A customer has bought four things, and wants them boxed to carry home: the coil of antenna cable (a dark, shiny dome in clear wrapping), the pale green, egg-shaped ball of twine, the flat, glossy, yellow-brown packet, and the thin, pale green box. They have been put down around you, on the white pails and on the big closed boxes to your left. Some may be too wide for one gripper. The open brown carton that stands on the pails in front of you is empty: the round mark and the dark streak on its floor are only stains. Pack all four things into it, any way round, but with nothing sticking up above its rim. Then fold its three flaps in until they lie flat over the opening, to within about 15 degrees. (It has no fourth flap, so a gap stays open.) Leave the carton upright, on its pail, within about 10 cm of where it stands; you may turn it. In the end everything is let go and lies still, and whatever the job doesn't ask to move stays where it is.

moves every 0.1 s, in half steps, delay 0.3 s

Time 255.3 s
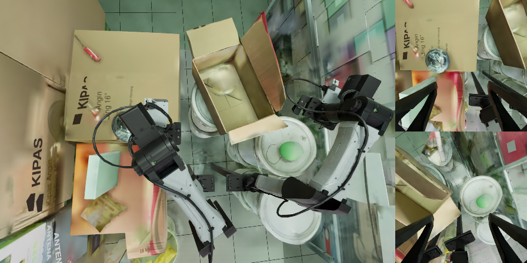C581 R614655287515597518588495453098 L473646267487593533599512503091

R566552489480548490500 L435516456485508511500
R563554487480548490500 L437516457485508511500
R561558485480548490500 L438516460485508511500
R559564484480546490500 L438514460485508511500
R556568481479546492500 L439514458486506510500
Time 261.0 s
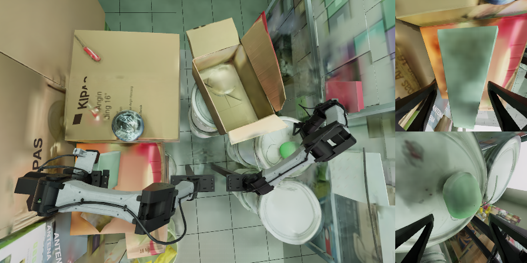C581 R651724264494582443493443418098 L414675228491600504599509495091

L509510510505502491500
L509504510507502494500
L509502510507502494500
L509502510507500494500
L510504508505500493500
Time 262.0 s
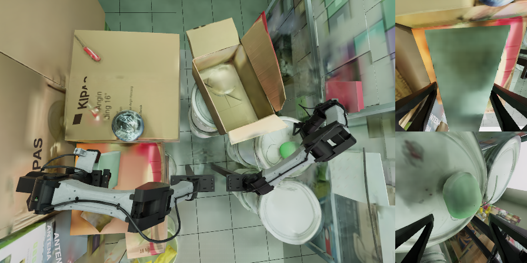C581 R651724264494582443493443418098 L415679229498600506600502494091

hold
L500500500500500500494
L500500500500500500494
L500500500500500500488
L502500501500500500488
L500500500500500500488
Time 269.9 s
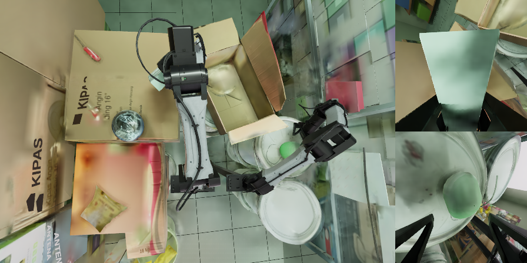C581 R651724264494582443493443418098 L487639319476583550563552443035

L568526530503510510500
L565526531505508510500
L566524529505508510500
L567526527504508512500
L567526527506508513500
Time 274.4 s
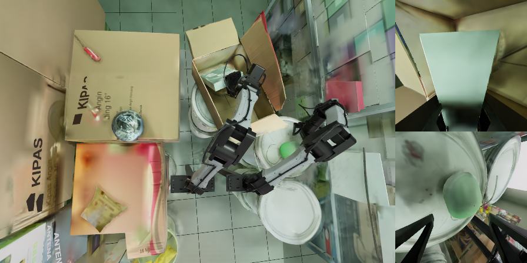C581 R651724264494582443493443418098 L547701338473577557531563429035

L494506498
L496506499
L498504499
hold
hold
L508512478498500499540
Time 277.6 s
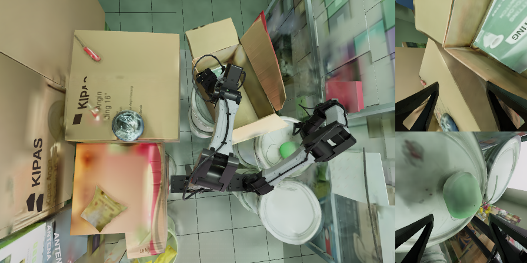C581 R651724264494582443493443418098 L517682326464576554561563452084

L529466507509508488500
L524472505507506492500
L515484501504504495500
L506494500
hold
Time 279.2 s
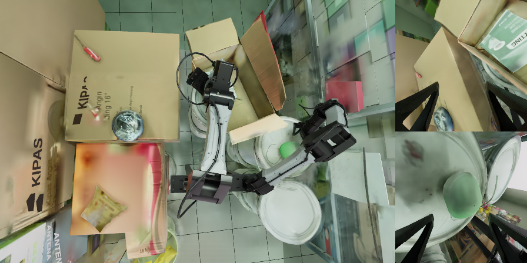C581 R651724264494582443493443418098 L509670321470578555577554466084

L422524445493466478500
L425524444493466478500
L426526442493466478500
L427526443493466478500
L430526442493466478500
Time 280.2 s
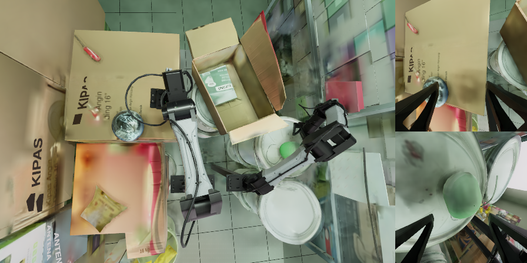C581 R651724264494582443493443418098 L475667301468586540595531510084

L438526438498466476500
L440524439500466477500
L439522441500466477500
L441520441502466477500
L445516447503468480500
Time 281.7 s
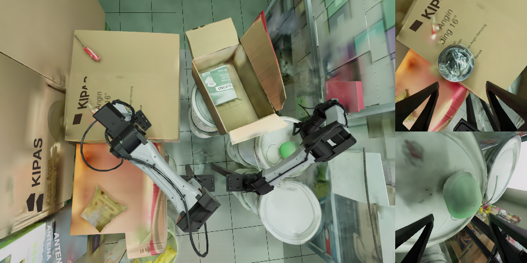C581 R651724264494582443493443418098 L446668274473592529580504560084

L479524488497492490500
L481524489497492490500
L486522493497494490500
L489522496496496492500
L492522499496498492500
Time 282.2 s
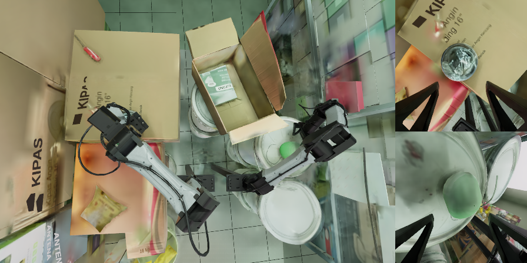C581 R651724264494582443493443418098 L444669272474592529577502564084

L493522497496498494500
L493522497496498494500
L493522497496498494500
L493520497498500495500
L494512498
L498506499
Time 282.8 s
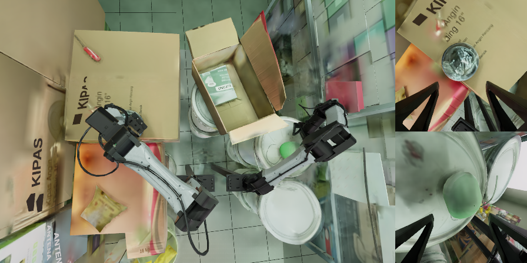C581 R651724264494582443493443418098 L443670272475593528576501565084

hold
hold
hold
hold
L481512521
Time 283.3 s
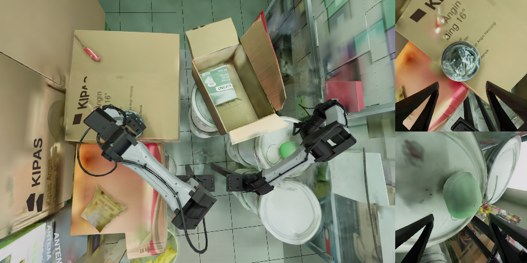C581 R651724264494582443493443418098 L442671272477593528576500565084

L465522542
L452526559
L450520565
L449514568
L452512570
L452518570
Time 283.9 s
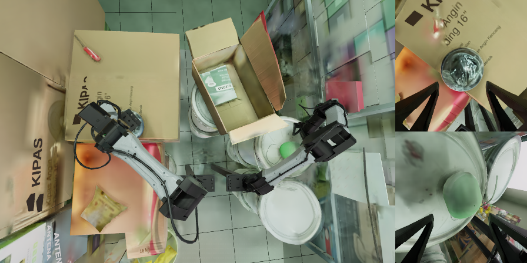C581 R651724264494582443493443418098 L436676277478594526576499565084

L452520570
L451522567
L465516553
L477508538
L491518524
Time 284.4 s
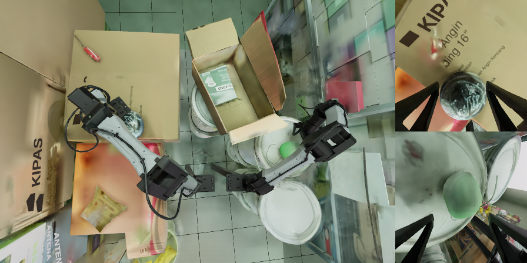C581 R651724264494582443493443418098 L424683292479594527577499564084

L496528518
L503542510
L515546499493498495500
L516546497493498495500
L515542499494498498500
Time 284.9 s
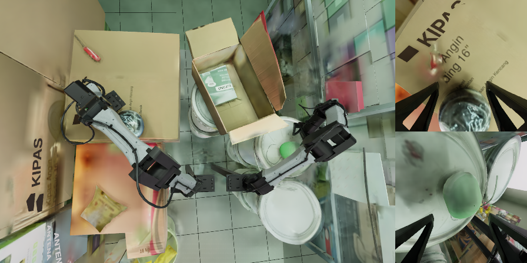C581 R651724264494582443493443418098 L419686297476592530577499564084

L516540497493498497500
L516536497493498495500
L513534499494498498500
L514536497494498498500
L517538496493498495500
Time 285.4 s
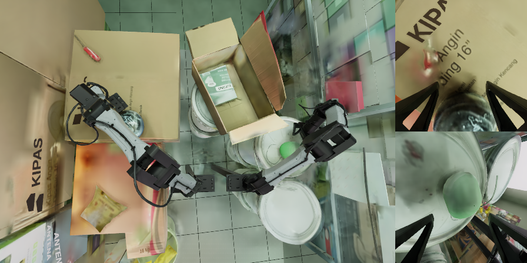C581 R651724264494582443493443418098 L419692297477593530577499564084

L514532497494498498500
L513526499494498498500
L514522497494498498500
L513518499494498498500
L514518497494498498500
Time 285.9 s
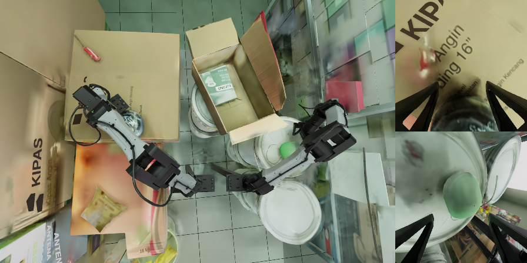C581 R651724264494582443493443418098 L419695297476593530577499564084

L513516499494498498500
L509512499
L504508500
L501506496
L501506496
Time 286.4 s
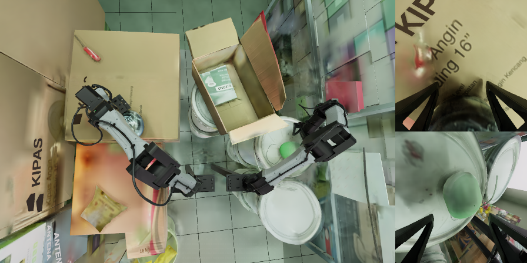C581 R651724264494582443493443418098 L421696297477593528577499564084

hold
hold
hold
hold
L511500489
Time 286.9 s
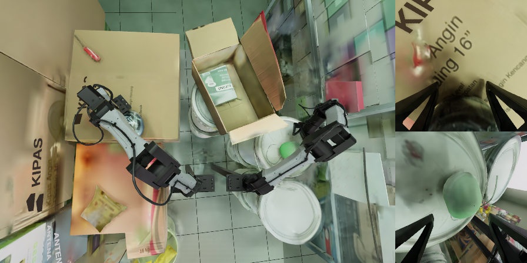C581 R651724264494582443493443418098 L421697296477593527576500565084

L522500476
L534492460
L546484445
L547484443
L541484447
L531484456
L526484459
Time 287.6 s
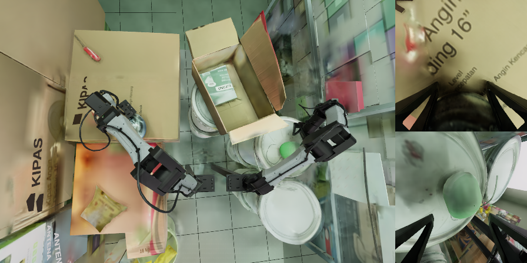C581 R651724264494582443493443418098 L428699290478594526576500565084

L515482471
L505482481
L493454495
L487426501
L487402501510500508500
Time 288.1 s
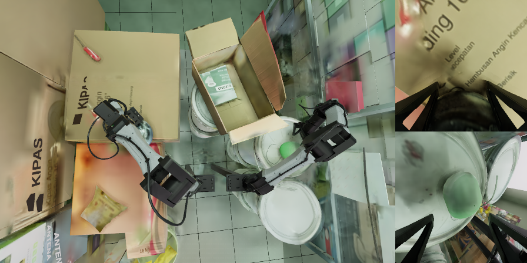C581 R651724264494582443493443418098 L434699284478594526576500565084

L481384506521500519500
L491380495522500521500
L495372490524500522500
L496402471530496505500
L497434452535494487500
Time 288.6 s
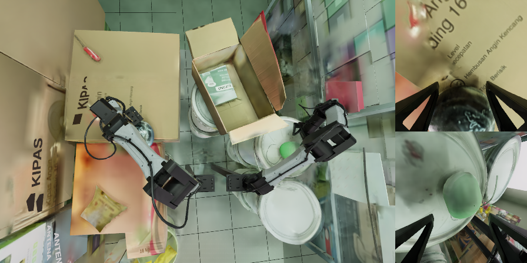C581 R651724264494582443493443418098 L435690283478594526576500565084

L503462441538494474500
L517476444540498468500
L524476453544498469500
L527472457547498471500
L530470460551498472500
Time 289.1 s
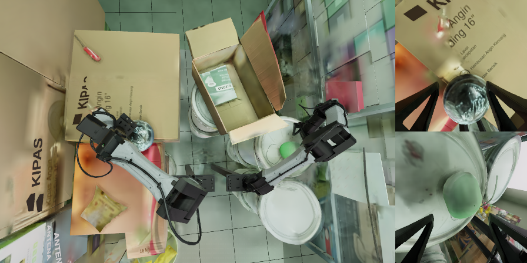C581 R651724264494582443493443418098 L433682272482591539569483571084

L529470462552496475500
L528472466552496477500
L527472467552494477500
L525474473553492479500
L522478474552490481500
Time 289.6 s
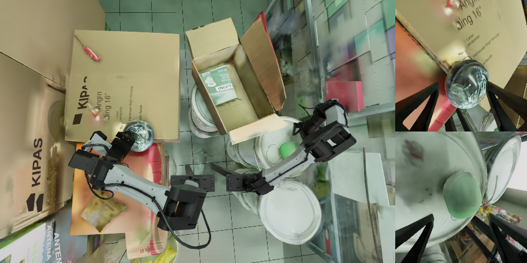C581 R651724264494582443493443418098 L436685260497581558553452570084

L523484479552490481500
L520488480552488481500
L519496484553488479500
L516498485553486479500
L514498490553484484500
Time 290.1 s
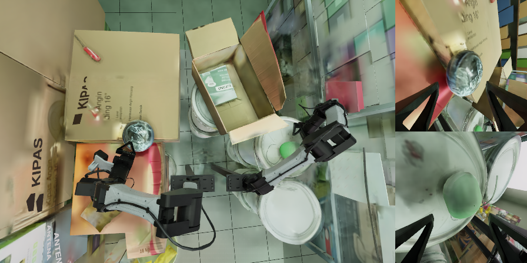C581 R651724264494582443493443418098 L441687252503564577534427559084

L512498492552480486500
L503488497541486494500
L499486497537486497500
L497486497535484498500
L500492494534484496500
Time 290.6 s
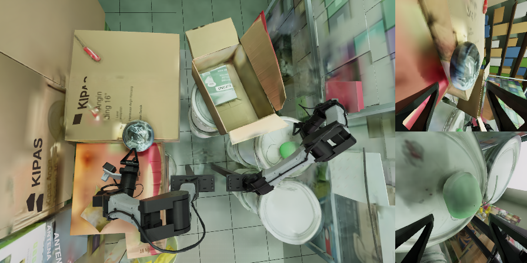C581 R651724264494582443493443418098 L446693248504542591511410542084

L495488496526486499500
L491484495525486503500
L493486495525486501500
L494490493527484497500
L495492492524484498500
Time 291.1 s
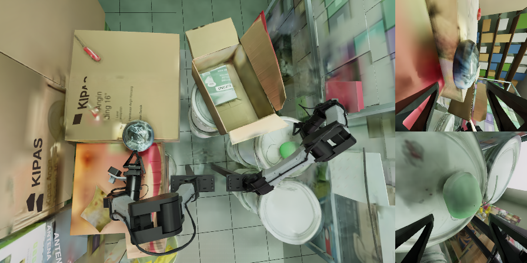C581 R651724264494582443493443418098 L448694248500530595502405530084

L492488493523484502500
L488484493517486506500
L487482495514490507500
L485480494511492506500
L485480494510492508500
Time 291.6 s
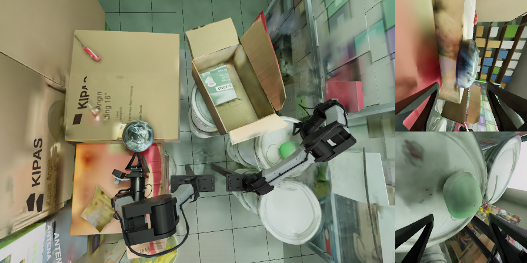C581 R651724264494582443493443418098 L449697247496521598495402521084

L485480494508492507500
L485480494508492507500
L489482496506494507500
L493486497504496506500
L494490498502498505500
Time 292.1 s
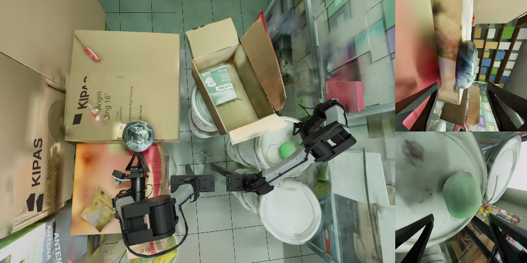C581 R651724264494582443493443418098 L448696247493518598495402518084

L496492499
L498494499
L498496499
hold
hold
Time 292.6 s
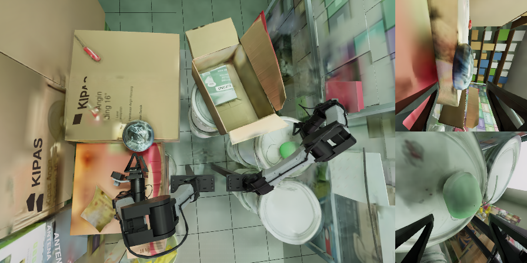C581 R651724264494582443493443418098 L448695247491516598496401516084

hold
L506500517
L514500537
L523496552503500486500
L529496558507500460500
L528504538508498445500
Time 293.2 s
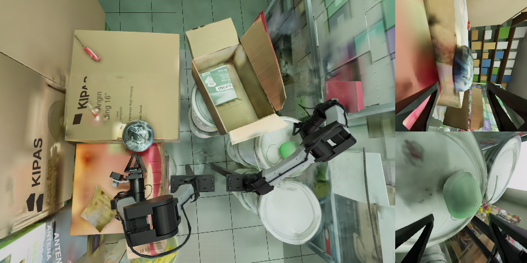C581 R651724264494582443493443418098 L446695248488517598514403519084

L526510533507498443500
L516514532503498458500
L515512533500498466500
L515516523498498465500
L512516519497496469500
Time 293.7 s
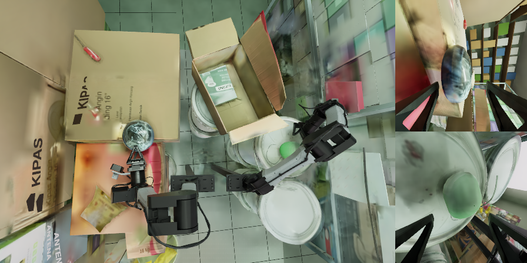C581 R651724264494582443493443418098 L447692256489514598512402516084

L506516519497496480500
L507518522496498482500
L507520522496496477500
L507524522497496480500
L507526515495496479500
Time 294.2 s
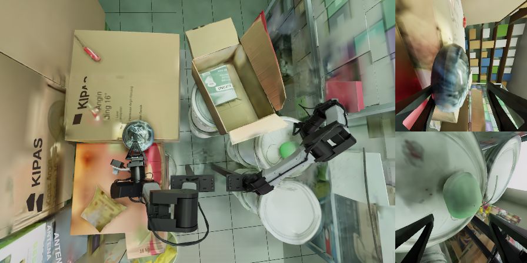C581 R651724264494582443493443418098 L448691259490514599506401514084

L509528510496496477500
L508526507496498482500
L509524505497498486500
L509524505496498488500
L509524505496498488500
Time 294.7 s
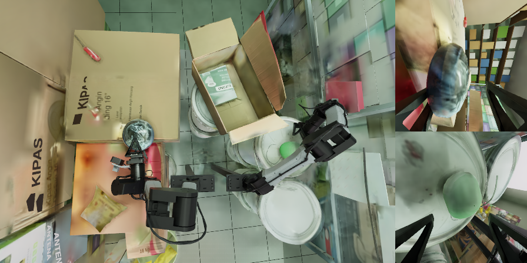C581 R651724264494582443493443418098 L447691262490514599502401514084

L505520504497498490500
L501512503498498495500
L500506500
hold
hold
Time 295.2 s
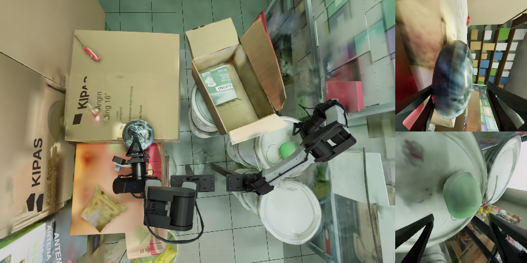C581 R651724264494582443493443418098 L448694262490516598497401516084

hold
L502496501506500500494
L502492501513500500494
L504494500514502492488
L511496500513504482488
L509494499512504485488
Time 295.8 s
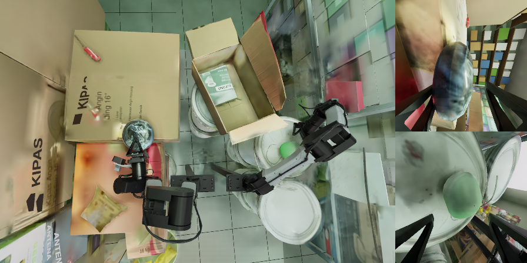C581 R651724264494582443493443418098 L447693263488513598505401514079

L509494499510504485488
L507494498507504486488
L507492498504504489488
L505486498503504493488
L505480498503504497488
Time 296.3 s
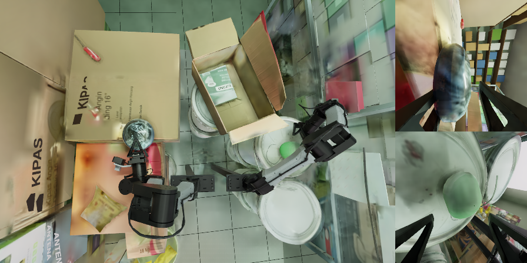C581 R651724264494582443493443418098 L448692263488507599501400507055

L503452497497504503488
L504430495490504505488
L495392490483504523488
L483374489476504540488
L471390493483506558488
